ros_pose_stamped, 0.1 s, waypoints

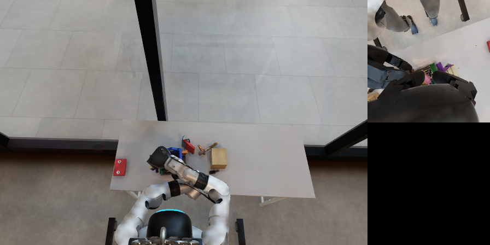R 287 57 174, -17 0 -99, 36 93 -6, 13, tips -19 79 127, -19 96 121, -51 43 53. L 277 0 110, 63 78 1, 0 1 -100, 23, tips 19 66 126, 15 91 124, 47 33 51. Camera 31 -30 1110, 45 -1 -89, 0 -100 2
right_pose: {position: {x: 0.2874, y: 0.0572, z: 0.1735}, orientation: {x: -0.185, y: -0.979, z: 0.014, w: 0.085}}
right_gripper: {position: 0.0130}
right_thumb: {thumb_x: -0.0194, thumb_y: 0.0786, thumb_z: 0.1266}
right_index: {index_x: -0.0189, index_y: 0.0962, index_z: 0.1211}
right_middle: {middle_x: -0.0507, middle_y: 0.0427, middle_z: 0.0532}
left_pose: {position: {x: 0.2768, y: -0.0005, z: 0.1098}, orientation: {x: -0.663, y: 0.235, z: -0.234, w: 0.671}}
left_gripper: {position: 0.0234}
left_thumb: {thumb_x: 0.0195, thumb_y: 0.0656, thumb_z: 0.1256}
left_index: {index_x: 0.0150, index_y: 0.0908, index_z: 0.1238}
left_middle: {middle_x: 0.0472, middle_y: 0.0332, middle_z: 0.0508}

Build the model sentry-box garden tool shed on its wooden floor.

right_pose: {position: {x: 0.2870, y: 0.0569, z: 0.1736}, orientation: {x: -0.184, y: -0.979, z: 0.013, w: 0.087}}
right_gripper: {position: 0.0181}
right_index: {index_x: -0.0190, index_y: 0.0965, index_z: 0.1212}
left_pose: {position: {x: 0.2768, y: -0.0005, z: 0.1099}, orientation: {x: -0.660, y: 0.238, z: -0.239, w: 0.672}}
left_gripper: {position: 0.0371}
left_thumb: {thumb_x: 0.0195, thumb_y: 0.0662, thumb_z: 0.1254}
left_index: {index_x: 0.0151, index_y: 0.0909, index_z: 0.1239}
